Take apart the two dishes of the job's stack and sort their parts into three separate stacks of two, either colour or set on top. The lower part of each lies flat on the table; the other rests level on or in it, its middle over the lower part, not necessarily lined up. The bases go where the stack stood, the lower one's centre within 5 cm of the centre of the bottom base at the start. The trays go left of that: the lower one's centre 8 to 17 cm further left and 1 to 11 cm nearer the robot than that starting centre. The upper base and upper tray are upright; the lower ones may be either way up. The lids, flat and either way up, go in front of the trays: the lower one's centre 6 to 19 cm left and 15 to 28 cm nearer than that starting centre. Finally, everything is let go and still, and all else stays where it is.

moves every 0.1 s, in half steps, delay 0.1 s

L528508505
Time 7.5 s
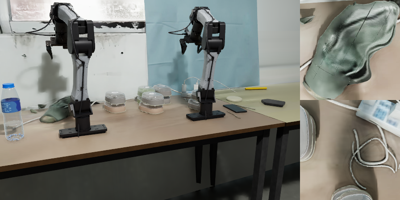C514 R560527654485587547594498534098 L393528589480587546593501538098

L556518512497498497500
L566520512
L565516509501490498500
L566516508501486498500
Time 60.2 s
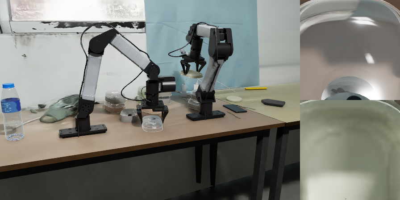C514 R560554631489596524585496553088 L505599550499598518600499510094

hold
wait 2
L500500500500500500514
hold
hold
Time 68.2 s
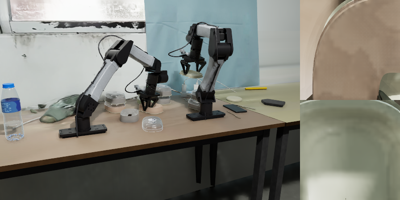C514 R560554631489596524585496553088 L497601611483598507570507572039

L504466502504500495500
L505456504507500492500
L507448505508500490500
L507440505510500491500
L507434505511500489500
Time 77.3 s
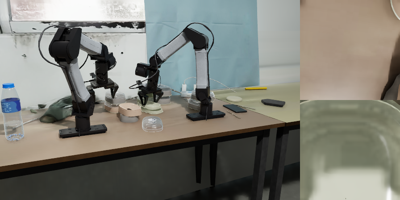C514 R500596616486598513571501570088 L443580581496597524586491550098

R509516489498498495500
R508514490498498495500
R505510493
R504506495
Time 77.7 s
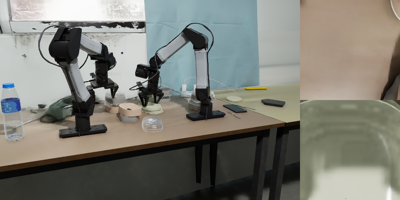C514 R501598615487598512571500571088 L443580581496597524586491550098

R502502496
R501500498
hold
hold
R500500500500502500514
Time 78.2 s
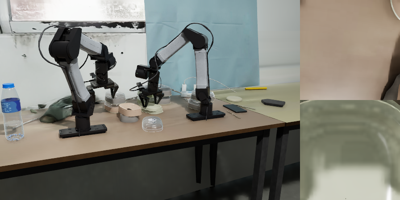C514 R501598614488599512570500571088 L443580581496597524586491550098

R500500500500502500510
R500500500500502500506
hold
hold
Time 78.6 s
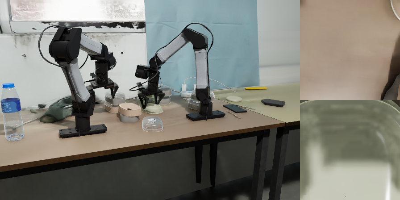C514 R501598614488599512571500571098 L443580581496597524586491550098

hold
R500492500499500502500
R500482500500500504500
R500468500503500508500
R500452500504500512500
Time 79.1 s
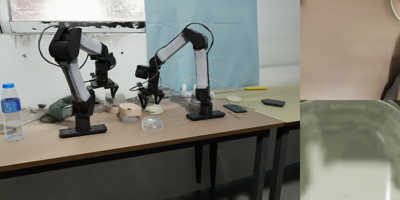C514 R502598614488599512571500570098 L443580581496597524586491550098

R504430500504500512500
R510420497503500510500
R518404492504500512500
R519386490508500518500
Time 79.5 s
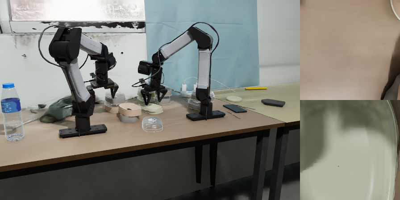C514 R507590612489599512571500570098 L443580581496597524586491550098

R526376489508500523500
R531378489508500523500
R515412495508500518500
R497444501505500513500
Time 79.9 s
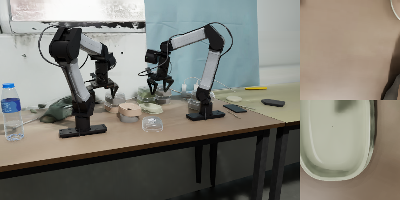C514 R514574609482597514571503571098 L443580581496597524586491550098

R490470504503500508500
R491476505504500506500
R489476506503500508500
R489476506503500508500
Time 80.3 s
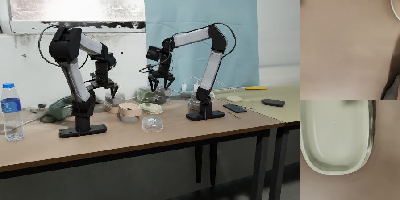C514 R514573609481597514571504571098 L443580581496597524586491550098

R491480505504500506500
R496486505
R499490502
R501492503
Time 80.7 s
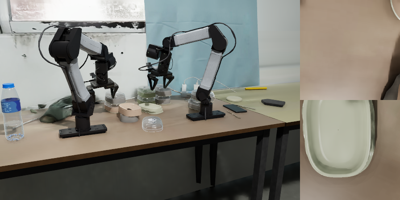C514 R513571610479597515571504571098 L443580581496597524586491550098

R501496503
hold
hold
hold
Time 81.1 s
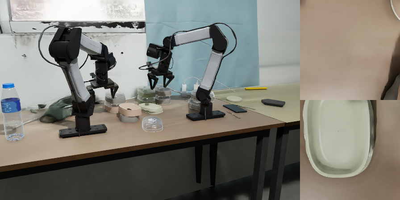C514 R513570610478596516571504571098 L443580581496597524586491550098

hold
hold
hold
hold
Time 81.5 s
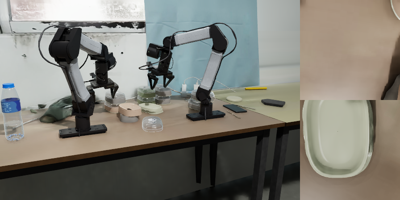C514 R513570610479596516571504571098 L443580581496597524586491550098

hold
hold
hold
hold
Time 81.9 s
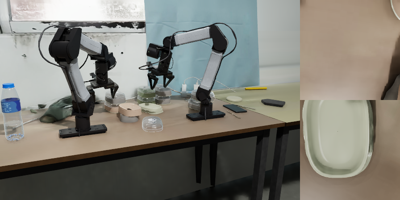C514 R513570610479596516571504571098 L443580581496597524586491550098

hold
hold
hold
hold
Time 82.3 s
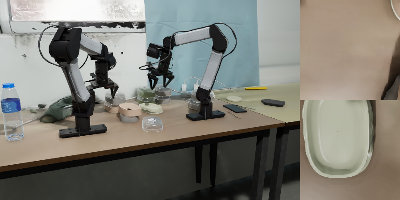C514 R513570610479596516571504571098 L443580581496597524586491550098

done
